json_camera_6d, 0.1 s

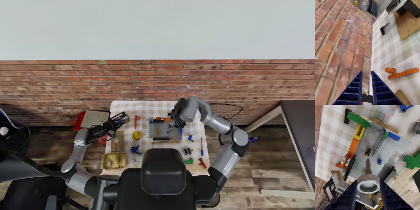R 104 113 1038, -15 30 94, 45 87 -21, 40. L -249 123 1187, 88 -32 36, 10 85 51, 18. Camera 1296, 0 -45 -89
{"right": {"position": [0.104, 0.113, 1.038], "rotation": [0.880, -0.395, 0.264, 0.452, 0.868, -0.208], "gripper": 0.040}, "left": {"position": [-0.249, 0.123, 1.187], "rotation": [0.471, 0.416, -0.778, 0.096, 0.853, 0.514], "gripper": 0.018}}

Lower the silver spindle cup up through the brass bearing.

{"right": {"position": [0.090, 0.115, 1.039], "rotation": [0.892, -0.356, 0.279, 0.424, 0.874, -0.239], "gripper": 0.026}, "left": {"position": [-0.249, 0.123, 1.187], "rotation": [0.471, 0.416, -0.778, 0.096, 0.852, 0.514], "gripper": 0.017}}
